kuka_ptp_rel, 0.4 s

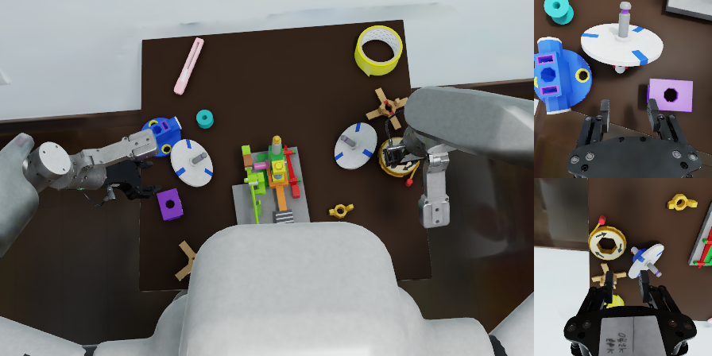R joints 96 51 -128 -107 -37 -31 47, 360 -226 193, 9 -1 -100, -15 99 -2, 29. L joints -32 54 70 -74 -26 6 -40, 381 241 66, 19 -54 -82, -94 -34 1, 43. Camera 10 23 1291, 28 -1 -96, -3 -100 0

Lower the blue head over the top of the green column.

R: GRIP(29.5)
L: PTP_REL {A1 -4.74, A2 -4.62, A3 -0.46, A4 5.52, A5 0.38, A6 5.21, A7 -1.88}
L: GRIP(42.3)
